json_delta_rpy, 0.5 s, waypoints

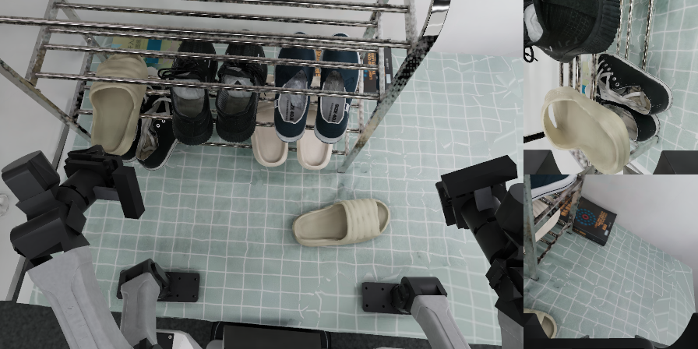R 204 -323 282, 81 -3 -59, 26 -88 40, 49. L 247 385 267, 76 -16 -63, -64 -5 -76, 31. Camera 23 48 915, 30 1 -96, 5 -100 0

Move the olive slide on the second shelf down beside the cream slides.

{"right": {"position": {"x": 0.1, "y": 0.0, "z": -0.2}, "rotation": {"roll": 0.0, "pitch": 0.1, "yaw": 0.1}}, "left": {"position": {"x": 66.8, "y": -2.0, "z": 38.1}, "rotation": {"roll": 1.1, "pitch": -28.1, "yaw": -4.0}}}
